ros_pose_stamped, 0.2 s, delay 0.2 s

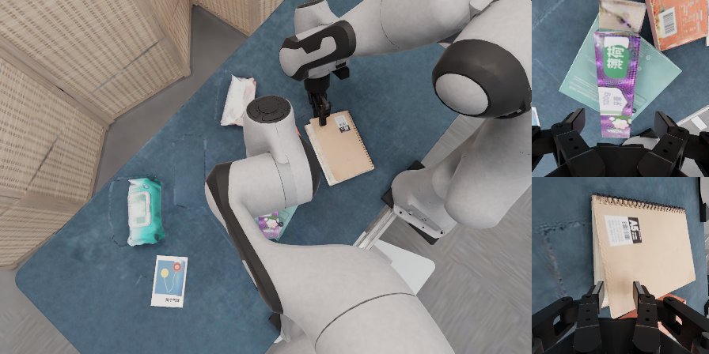R 370 -206 53, -52 26 -81, -73 35 59, 35. L 295 94 201, -22 20 -96, -68 -74 0, 80. Camera 232 166 956, 13 -13 -98, -71 -70 -1
right_pose: {position: {x: 0.3698, y: -0.2059, z: 0.0533}, orientation: {x: 0.508, y: -0.805, z: -0.262, w: 0.160}}
right_gripper: {position: 0.0349}
left_pose: {position: {x: 0.2948, y: 0.0943, z: 0.2011}, orientation: {x: -0.921, y: 0.359, z: 0.140, w: 0.054}}
left_gripper: {position: 0.0799}

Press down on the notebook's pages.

right_pose: {position: {x: 0.3649, y: -0.2170, z: 0.0725}, orientation: {x: 0.580, y: -0.746, z: -0.294, w: 0.144}}
right_gripper: {position: 0.0406}
left_pose: {position: {x: 0.2909, y: 0.0140, z: 0.1985}, orientation: {x: -0.912, y: 0.397, z: 0.106, w: 0.011}}
left_gripper: {position: 0.0760}
